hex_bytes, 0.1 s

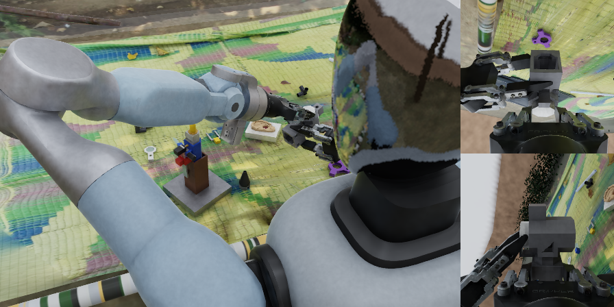R 156 656 818, -77 15 62, 27 96 11, 43. L 181 611 843, 70 49 51, -63 9 77, 34. Camera 883, 0 66 75, 100 0 0

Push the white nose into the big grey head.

80B81A8007E980E809FFF800800800800800800FFF
